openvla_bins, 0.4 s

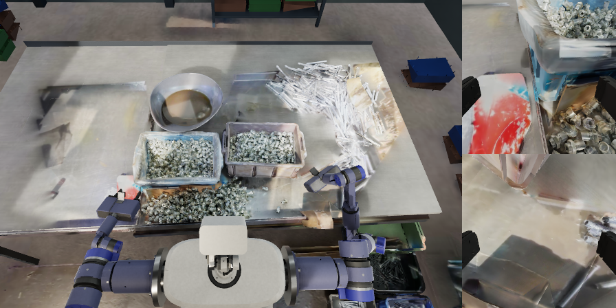R 395 116 1315, -3 8 100, 82 -57 7, 82. L -461 177 1264, 13 -53 84, 99 10 -8, 82. Camera 1334, 1 -52 -85

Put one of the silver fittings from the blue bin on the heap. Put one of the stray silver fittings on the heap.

96 131 126 80 116 137 255 137 75 115 95 183 202 255
